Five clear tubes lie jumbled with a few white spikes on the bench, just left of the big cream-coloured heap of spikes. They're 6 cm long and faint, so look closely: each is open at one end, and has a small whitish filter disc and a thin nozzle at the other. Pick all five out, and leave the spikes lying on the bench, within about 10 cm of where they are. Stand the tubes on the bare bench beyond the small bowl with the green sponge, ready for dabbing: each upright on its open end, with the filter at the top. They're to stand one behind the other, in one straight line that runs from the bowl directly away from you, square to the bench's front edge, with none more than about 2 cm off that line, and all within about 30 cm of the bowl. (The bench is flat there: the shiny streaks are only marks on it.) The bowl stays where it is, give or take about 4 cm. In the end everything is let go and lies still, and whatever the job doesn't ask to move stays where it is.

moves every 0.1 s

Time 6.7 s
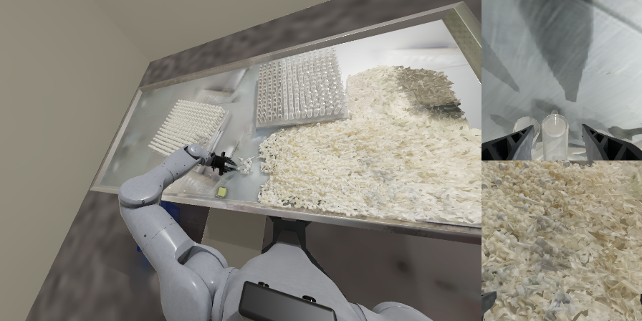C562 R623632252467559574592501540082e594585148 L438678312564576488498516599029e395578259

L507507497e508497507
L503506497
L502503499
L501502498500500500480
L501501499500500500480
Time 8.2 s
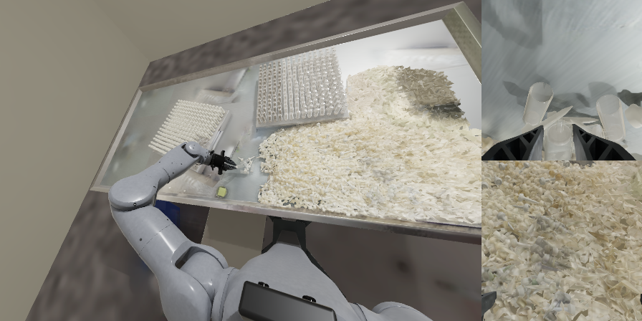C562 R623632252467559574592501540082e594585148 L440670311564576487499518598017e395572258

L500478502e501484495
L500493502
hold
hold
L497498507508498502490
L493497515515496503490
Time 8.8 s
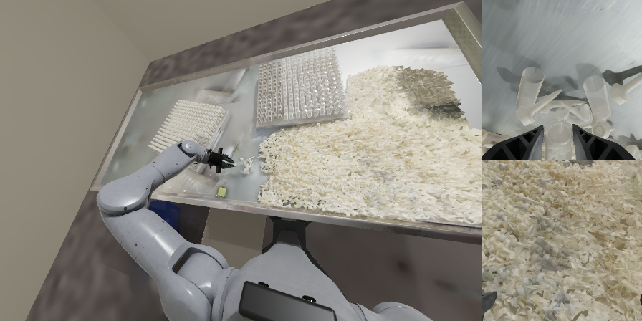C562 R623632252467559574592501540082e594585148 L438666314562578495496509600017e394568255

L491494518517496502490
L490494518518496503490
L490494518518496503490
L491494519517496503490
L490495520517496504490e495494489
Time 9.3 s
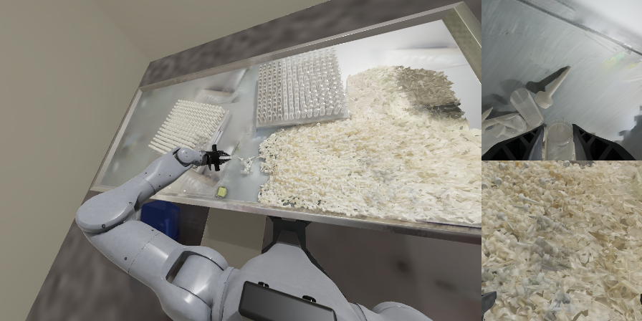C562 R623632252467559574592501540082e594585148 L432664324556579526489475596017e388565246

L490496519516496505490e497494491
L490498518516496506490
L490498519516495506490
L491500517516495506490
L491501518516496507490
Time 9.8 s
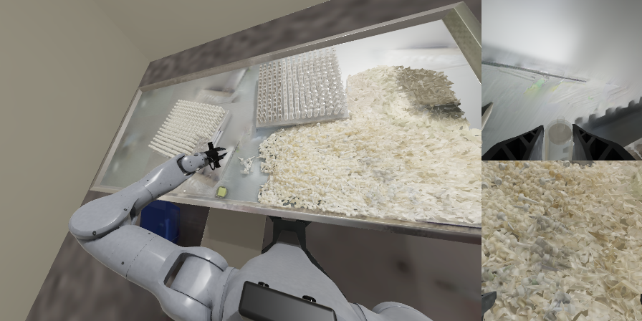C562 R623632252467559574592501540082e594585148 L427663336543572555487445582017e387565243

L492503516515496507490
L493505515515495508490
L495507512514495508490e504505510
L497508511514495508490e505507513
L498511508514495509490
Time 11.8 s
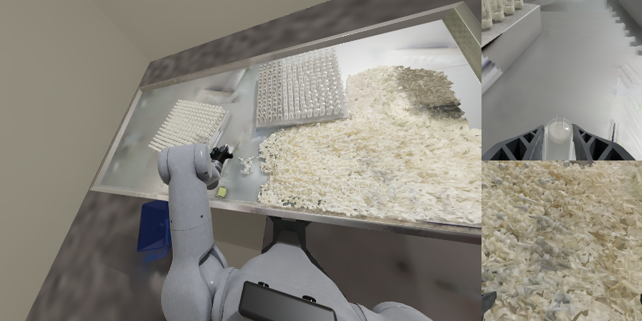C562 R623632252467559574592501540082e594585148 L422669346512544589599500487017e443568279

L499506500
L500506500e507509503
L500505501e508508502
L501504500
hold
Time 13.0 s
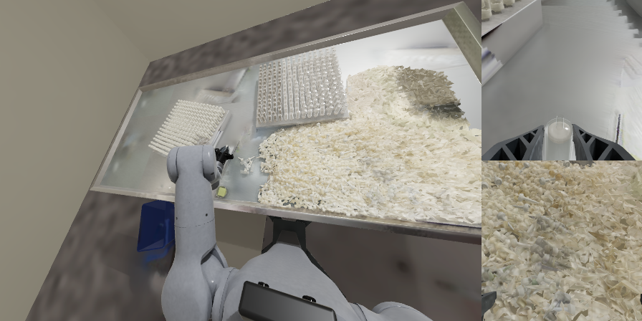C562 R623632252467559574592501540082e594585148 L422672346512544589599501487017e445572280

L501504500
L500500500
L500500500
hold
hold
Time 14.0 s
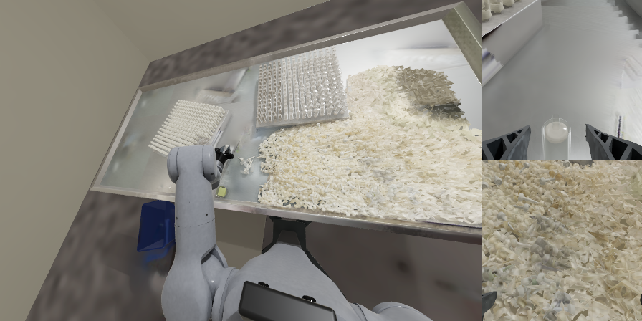C562 R623632252467559574592501540082e594585148 L422672347512544589599500487033e444572280

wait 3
L500498496
L499496492
L498490485
L497485480
L501488485493500497500
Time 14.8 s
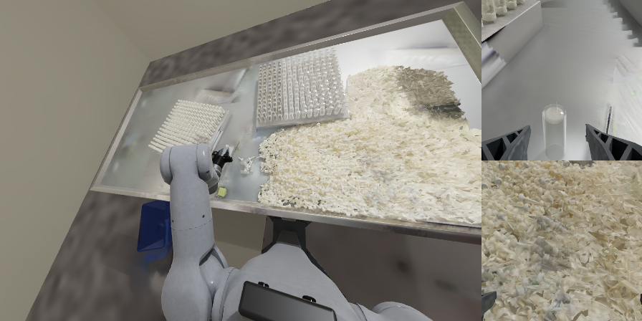C562 R623632252467559574592501540082e594585148 L422669340512546588599499487033e444567278

L507493492486499493500e523479493
L511491496484499492500e529480492
L512492495484500493500
L511491496484499494500
L511492496484498494500
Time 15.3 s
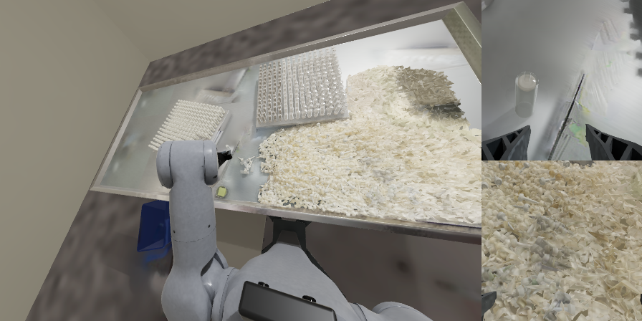C562 R623632252467559574592501540082e594585148 L427668335518570569598480494033e454558274

L512491496484498494500
L512492496484498495500e522494492
L512492497484497495500e524498494
L512494496483497496500
L511495495483497496500
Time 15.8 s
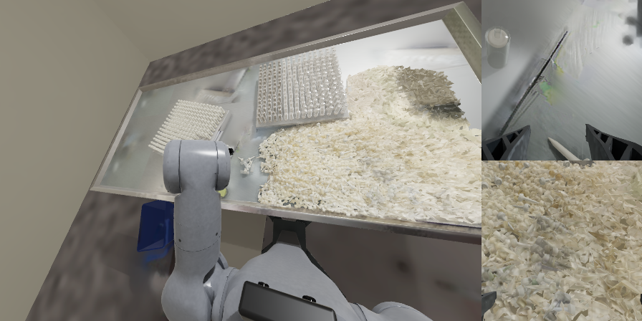C562 R623632252467559574592501540082e594585148 L434666330523587544595470509033e462554271

L512494497484497497500
L511495496484496497500e508502499
L512495496483496497500e506505501
L510497495482496499500
L510497496483496499500
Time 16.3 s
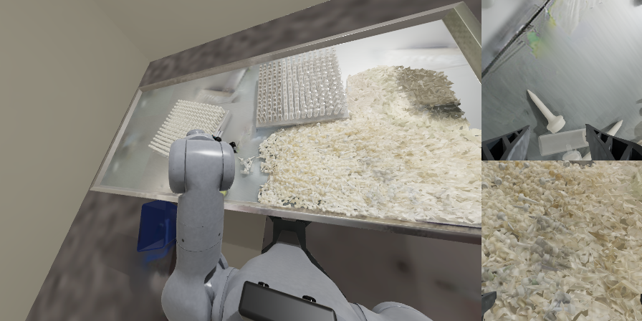C562 R623632252467559574592501540082e594585148 L439664326525596515592471528033e463555271

L510499496483496499500
L510500496483496499500
L506500499491498500500
L505500500491498501500e452485500
L506500496486496501500e405479496
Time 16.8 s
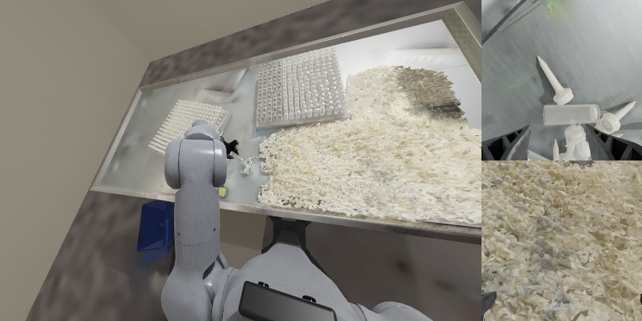C562 R623632252467559574592501540082e594585148 L440666322522597492590483539033e456557273

L514494501489496496500e398488494
L517490502487495496500e404507495
L516487503485495497500e419523498
L514487502484495497500e440532502
L510490499480494499500e460545508
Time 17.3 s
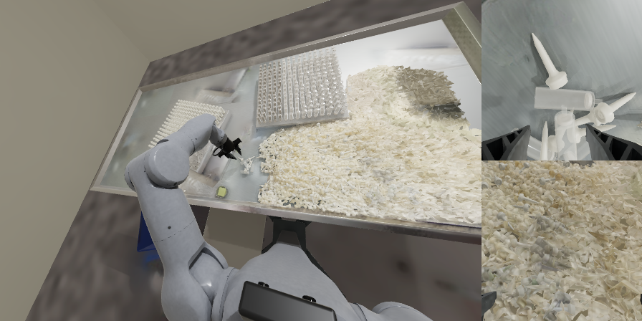C562 R623632252467559574592501540082e594585148 L444666321522595476588492547033e430560274

L507493498478493500500e485553515
L504496498483495500500e495540512
L502498499490497499500e499526507
L501501502
hold
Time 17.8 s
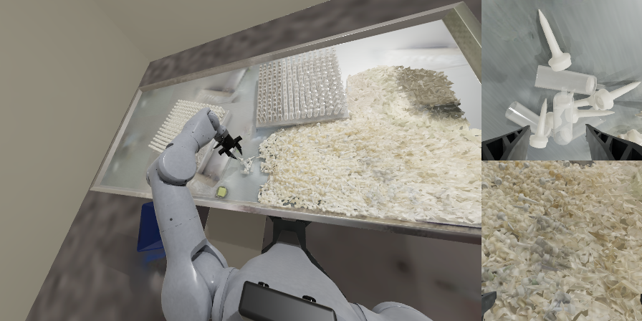C562 R623632252467559574592501540082e594585148 L445665320523589461585500552033e426572277

hold
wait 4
L503506498
L505513495501501501500
L506520490
L507521489
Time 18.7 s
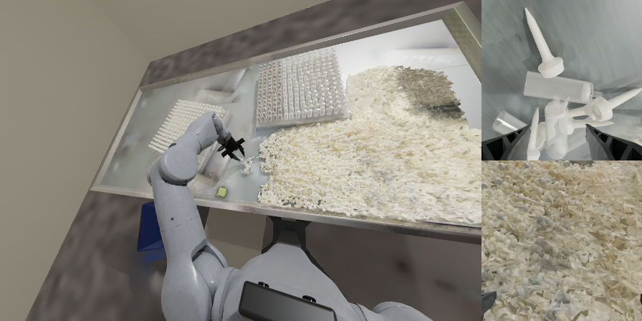C562 R623632252467559574592501540082e594585148 L448671319524590463585499552033e427572277

L505519490e492507499
L503517491e489508499
L505511494
L503508495
L501506497
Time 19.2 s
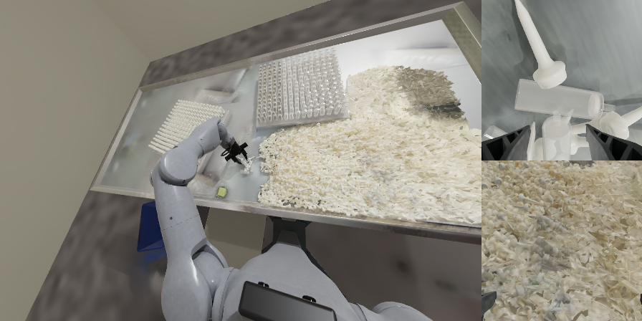C562 R623632252467559574592501540082e594585148 L450677316523590462586500552033e425575277

L501504497
L500502498500501500475e494503498
L500501499500501500475e494502498
L501501500500499500488
L500501500500500501493
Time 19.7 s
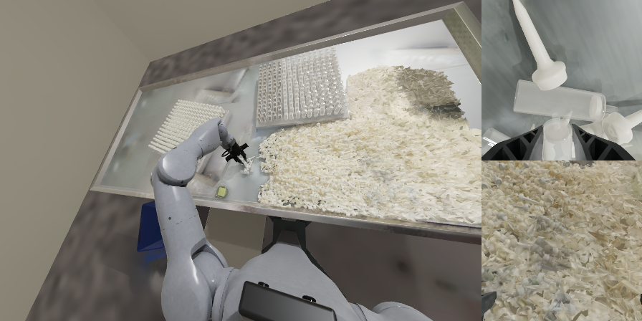C562 R623632252467559574592501540082e594585148 L450678316523590462586500551017e423576277

L500501499500500500493
L500500499500500500493
L499497499
L499494499
L499484501
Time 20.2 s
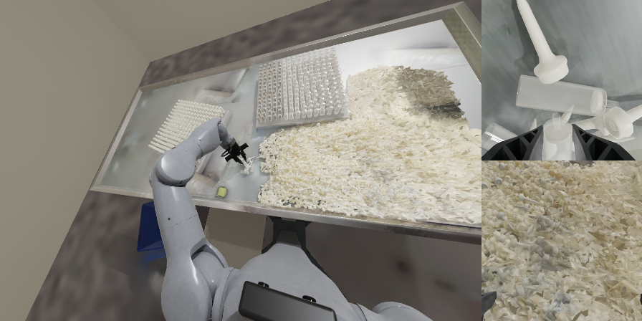C562 R623632252467559574592501540082e594585148 L450676315523589462586500551017e423575276

L500476501
L500470502
L500467501e489483491
L500479501e491490494
L503492502
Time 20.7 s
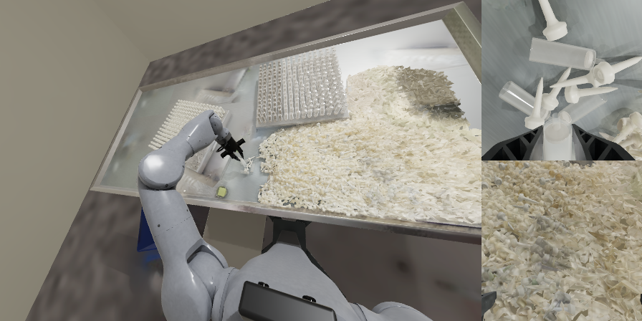C562 R623632252467559574592501540082e594585148 L449664315522590462586500551017e420568273

hold
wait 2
L495499504507500504490
L489499508514500508490
L487496508516501508490
L486495508516501508490
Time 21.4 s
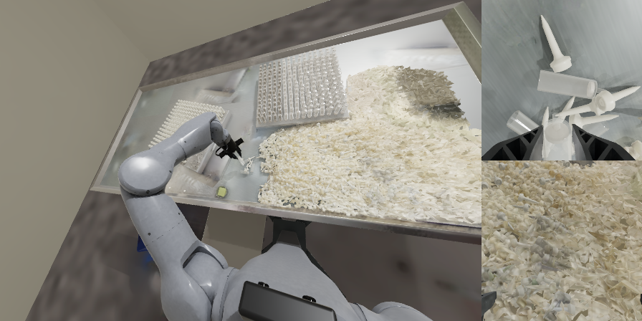C562 R623632252467559574592501540082e594585148 L445664319512597481586499551017e416560269

L485496508516500508490
L486497508515501508490
L486498508515501508490
L486498508516501508490
L485498507515501508490
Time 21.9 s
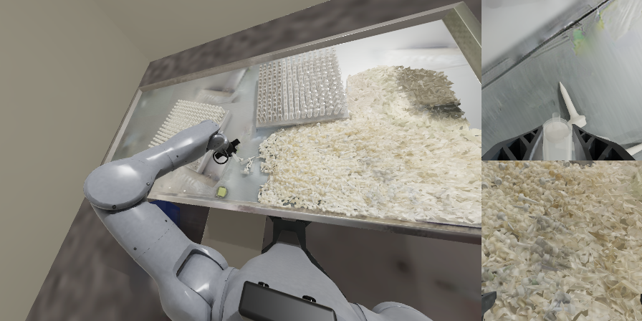C562 R623632252467559574592501540082e594585148 L437663325496599511587498550017e412552262

L485499508515500508490e510481492
L485500508515500509490e519479496
L482500508515501511490
L485501507515501510490
L486503506515501509490e525489504
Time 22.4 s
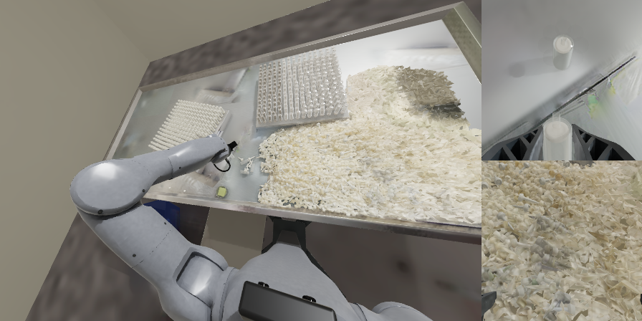C562 R623632252467559574592501540082e594585148 L429663331481590540587496549017e418546260

L488504506514501509490e534490508
L484503506514501511490
L488507505514501510490
L490510503514501510490e531511518
L493510503514501510490e537515521
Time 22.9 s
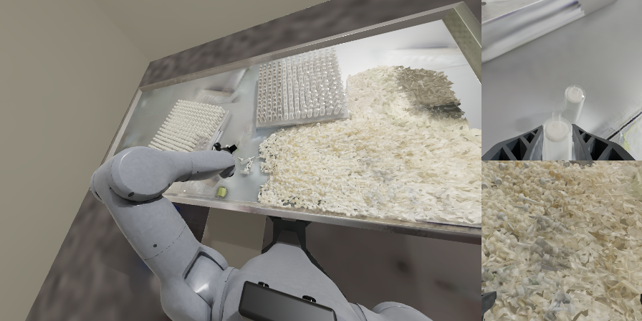C562 R623632252467559574592501540082e594585148 L423665336467569564587497548017e432547267

L492510502513501511490
L494511501513501510490
L497512500514500509490e527533521
L500512500514500509490e561537518
L500509501514502511490
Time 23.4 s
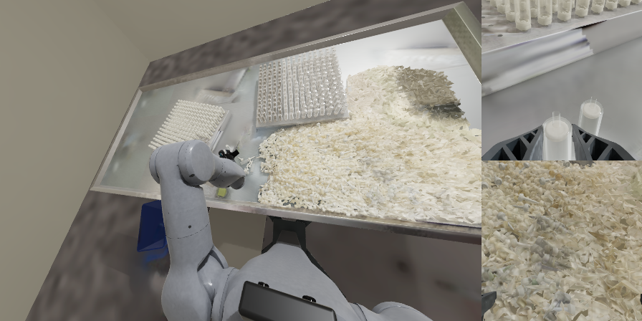C562 R623632252467559574592501540082e594585148 L420669337456545578587498550017e449561276

L502506502509503509490e570536503
L504505503505503506490e544526499
L505507502500503503490
L500505501
L500505501
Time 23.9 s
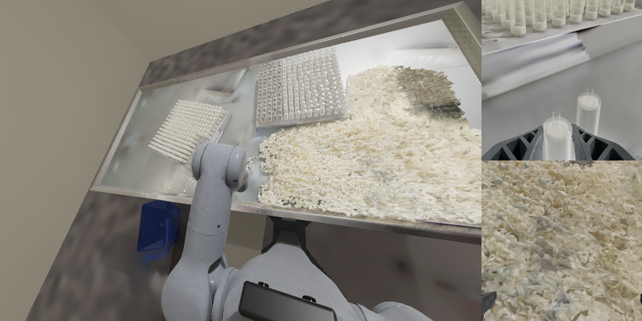C562 R623632252467559574592501540082e594585148 L420671337456537581588501548017e466571276

L500504501e515509497
L500504500e518509496
L503502501
hold
hold
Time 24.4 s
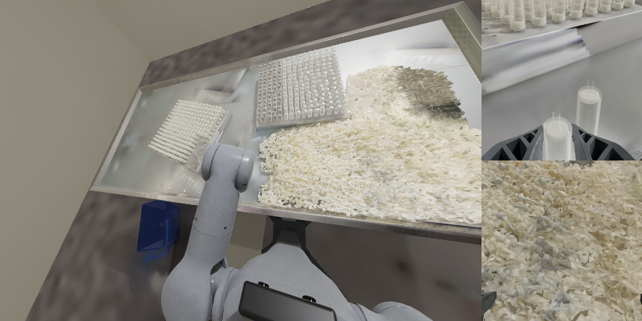C562 R623632252467559574592501540082e594585148 L420672337456537581588501548017e470573276

hold
L500500501500500499518
L500500500500500499518
L499500500501500500512
hold
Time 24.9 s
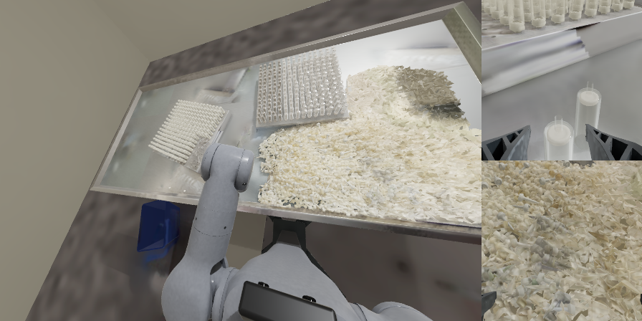C562 R623632252467559574592501540082e594585148 L420672338456537582588500547033e469573276

hold
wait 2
L503498496
L505496493
L507491486
L510487481e519488489
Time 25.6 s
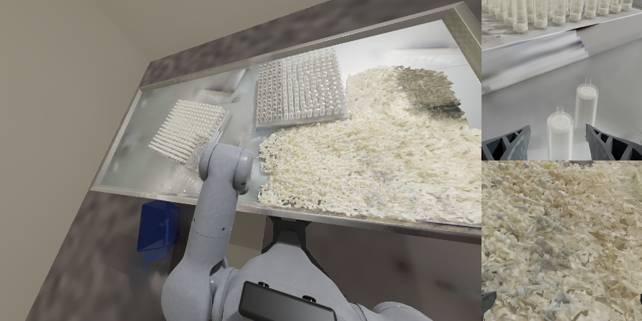C562 R623632252467559574592501540082e594585148 L422670333455537582588499548033e470569274

L518489480496501493494e519476485
L527491481492503486494
L527489481492501483500
L527491479492500483500
L516494488496500490500
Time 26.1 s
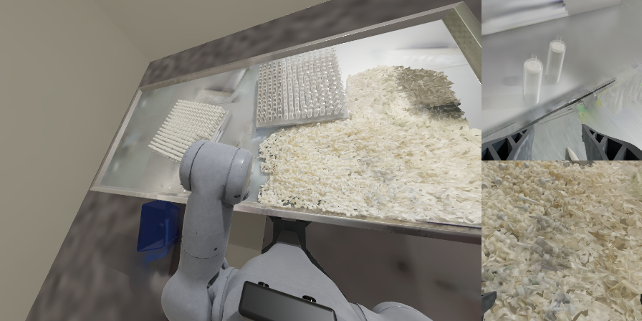C562 R623632252467559574592501540082e594585148 L435667323469557576587484547028e472554267

L516496487496499490500
L523498479492499486500
L516496486495500491500e481478492
L516496486495499490500e478480493
L523500478491498485500
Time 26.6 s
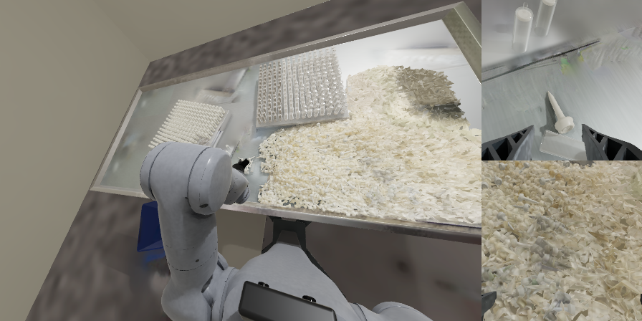C562 R623632252467559574592501540082e594585148 L444667314481571568581473552028e465544263

L516498487495499491500
L513498489495499491500
L516501484492498489500
L513499488494498491500
L512499490494499491500
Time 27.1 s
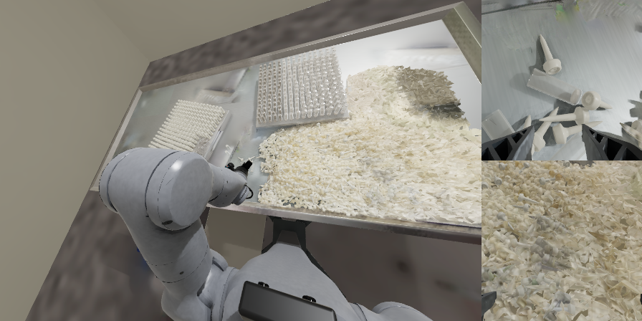C562 R623632252467559574592501540082e594585148 L452667307493581558574465557028e459537258

L510500490493498491500
L507500493495498493500
L505500495496499495500
L503500496497499497500
L502500497497499496500
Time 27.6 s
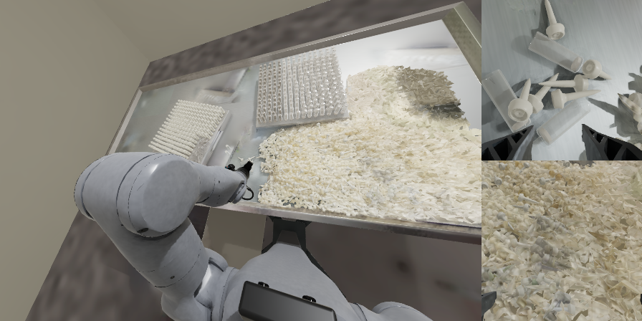C562 R623632252467559574592501540082e594585148 L456668304501586551569463562028e455535257

L503501497496499495500
L502501498496498495500
L503501498496498495500
L503501498496498495500
L502500499497499496500
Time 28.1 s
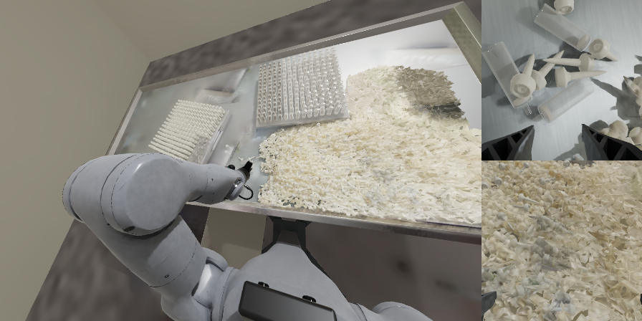C562 R623632252467559574592501540082e594585148 L458669302508590544564462567028e449534257

L500499500497478488500
L499499501496457479500
L502500500496452476500
L502500499495452475500e461508502
L503501498495452475500e464510501
